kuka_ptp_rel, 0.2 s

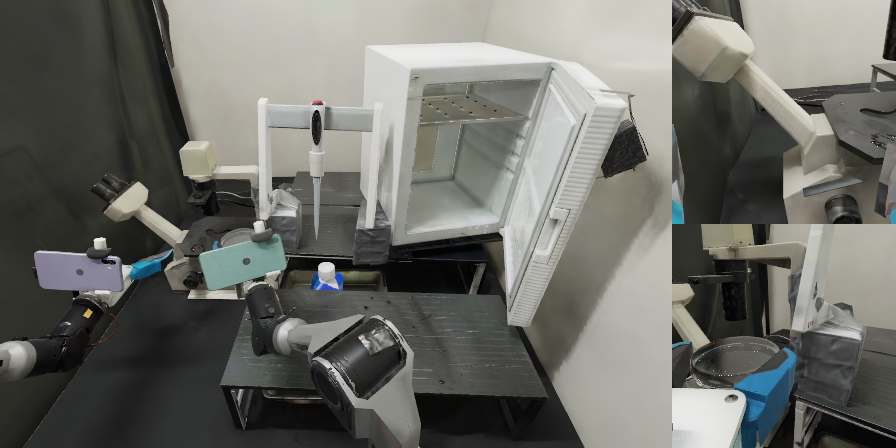R joints 43 97 -51 26 -46 117, 494 14 102, 95 32 0, 32 -95 1, 92. L joints 7 88 -35 2 -49 137, 524 274 68, 100 -5 -4, -5 -100 -7, 116. Camera -171 -187 599, 83 -3 -56, -4 -100 0

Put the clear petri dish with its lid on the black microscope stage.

R: PTP_REL {A1 -0.05, A2 2.23, A3 -2.82, A4 -0.88, A5 0.88, A6 0.21}
R: GRIP(87.7)
